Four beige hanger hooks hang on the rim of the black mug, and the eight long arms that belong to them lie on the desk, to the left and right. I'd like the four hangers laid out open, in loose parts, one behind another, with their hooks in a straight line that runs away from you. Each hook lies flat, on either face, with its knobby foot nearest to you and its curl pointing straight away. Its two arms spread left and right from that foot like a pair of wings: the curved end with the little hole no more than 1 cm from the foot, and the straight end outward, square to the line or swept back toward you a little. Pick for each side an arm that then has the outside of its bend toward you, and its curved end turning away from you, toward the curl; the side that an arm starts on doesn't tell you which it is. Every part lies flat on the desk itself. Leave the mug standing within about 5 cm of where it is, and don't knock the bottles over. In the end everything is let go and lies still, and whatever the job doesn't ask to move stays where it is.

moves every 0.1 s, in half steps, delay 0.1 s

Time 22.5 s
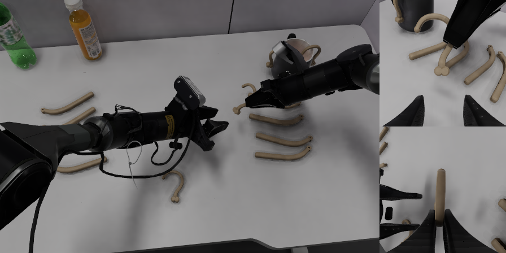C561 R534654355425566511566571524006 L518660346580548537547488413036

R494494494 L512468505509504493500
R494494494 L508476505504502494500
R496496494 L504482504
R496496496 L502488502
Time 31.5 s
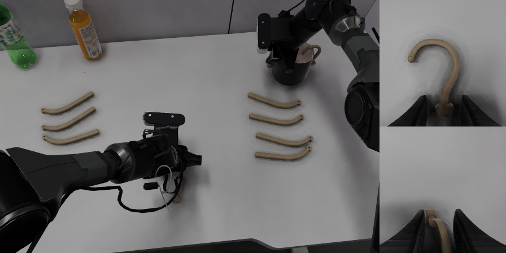C561 R548659392473592528502471596020 L490677329506592538599498490032

R500500500500500500488 L507436511506514500500
R500500500500500500495 L514410523512526497500
R490478499500500500495 L527402546526550496500
R480458498500500500495 L532406561536568497500
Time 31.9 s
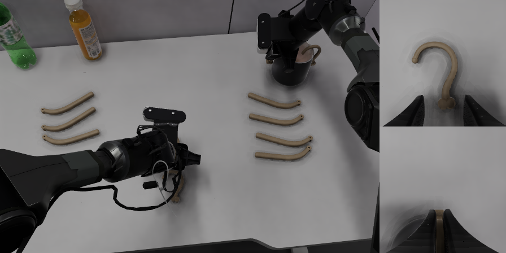C561 R548659393473592528501471596006 L490671330507592539598500481036

R475448492493514510495 L536416575548582500500
R473450484487528519495 L544420582556594502500
R476458478475552534495 L548420586564596507500
R474458476468568546495 L548420586570596509500
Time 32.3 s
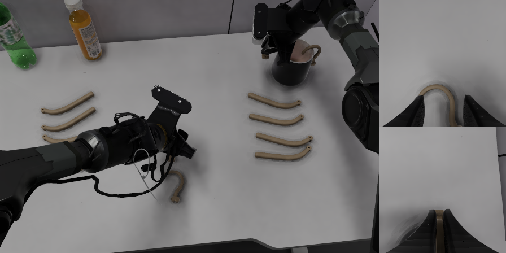C561 R544653392470591527511475596006 L493664339524584549582510443036

R472460474458584557495 L548418584575592510500
R472466468449594562495 L546424582577590512500
R474474466439598564495 L546428578581586514500
R474476466435598565495 L548424580585582514500
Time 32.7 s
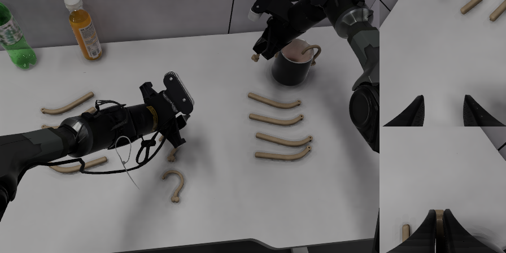C561 R540648390458587525550499587006 L496657350544570557549534420036

R474478468431594563495 L545422574583572512500
R474480470427592563495 L541422565579564510500
R476482472423590560495 L534432551566548505500
R476484472419588558495 L529438540554538502500
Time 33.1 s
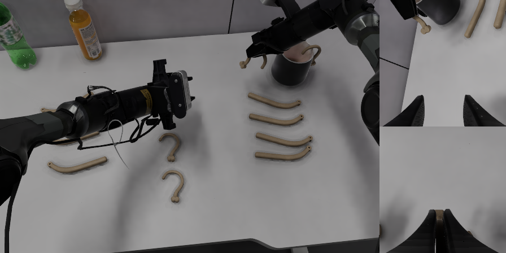C561 R536647384440577520578552533006 L501652362564550558509571430036

R476486474418586556495 L522448526536524499500
R476488476414584556495 L517454517522514496500
R476490476410580553495 L515458511514506495500
R478492476408576553495 L513458511512504495500
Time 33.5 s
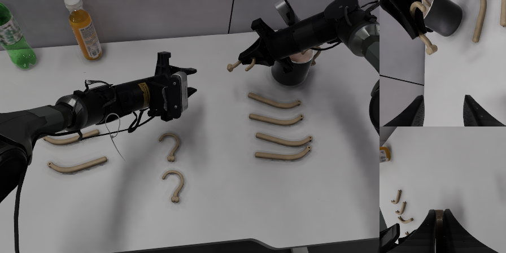C561 R532647379427566517559574467006 L503650365570543557499580440036

R478494474404574551495 L513458511512504495500
R478494474402572551495 L511460513510502495500
R478496474400568551495 L509466511508502495500
R478498476398566550495 L506476506506502496500
